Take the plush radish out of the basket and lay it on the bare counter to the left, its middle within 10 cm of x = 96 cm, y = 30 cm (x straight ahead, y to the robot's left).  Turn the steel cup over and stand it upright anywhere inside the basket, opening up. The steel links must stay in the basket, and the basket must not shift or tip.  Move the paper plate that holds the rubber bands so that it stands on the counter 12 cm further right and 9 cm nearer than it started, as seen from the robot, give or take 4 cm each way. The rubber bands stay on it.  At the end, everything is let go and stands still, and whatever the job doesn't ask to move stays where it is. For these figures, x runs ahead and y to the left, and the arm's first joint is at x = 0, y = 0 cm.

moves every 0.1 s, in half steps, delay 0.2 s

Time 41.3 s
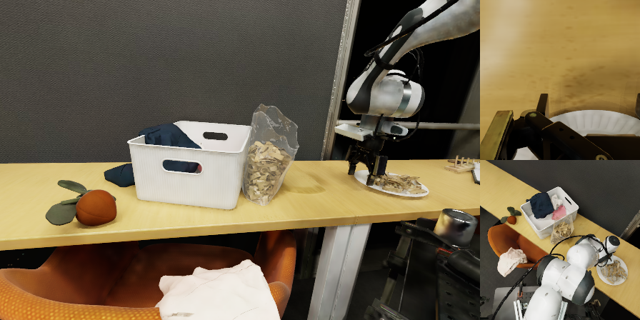C516 R604569436494600498479501598088e611432344

R526520517
R549516523
R571512529
R590512533
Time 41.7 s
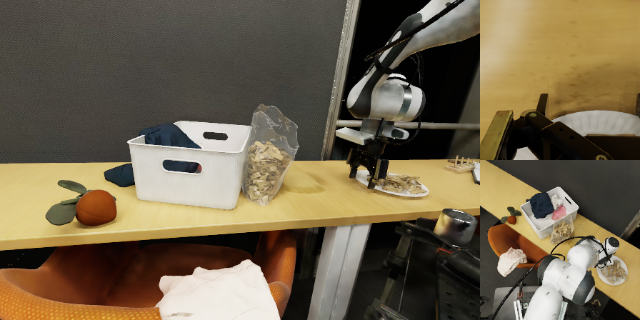C516 R607571436494600498480501598088e612433344

R599512537
R602512539
R600514539500494502500
R595516538500494502500
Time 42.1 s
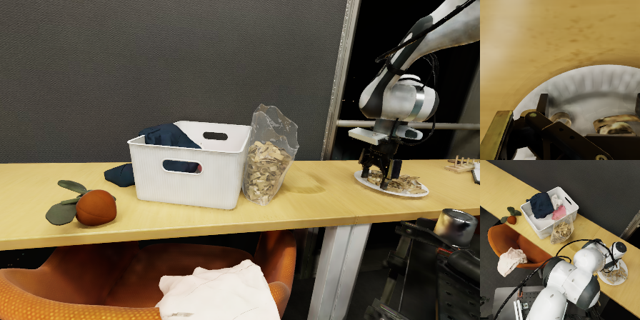C516 R620571438494600499482500598088e618433346

R593516536498492502500
R582516533496492503500
R573516528496492503500
R552516524496492501500
